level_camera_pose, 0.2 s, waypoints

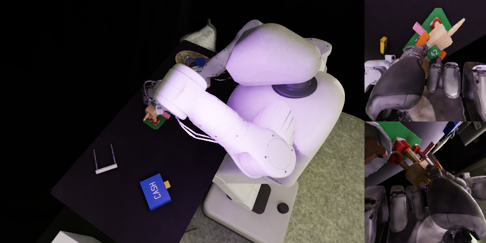R -79 955 708, -52 50 -69, 80 1 -60, 55, tips -54 -63 202, -53 -132 202, -25 -77 96, -5 -81 91, 14 -87 80. L -125 895 635, -12 99 1, -81 -10 58, 40, tips -45 71 198, -44 119 197, -22 72 103, -2 75 100, 16 82 87. Camera 1045, 0 86 51, 100 0 0
R480739427448550431580501440055t500500500i500500500m500500500r500500500l500500500 L469724409488599501419490558040t500500500i500500500m500500500r500500500l500500500

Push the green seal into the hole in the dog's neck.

R480739427448550431580501440039i500501500 L469719409488599501419490558042i500499500
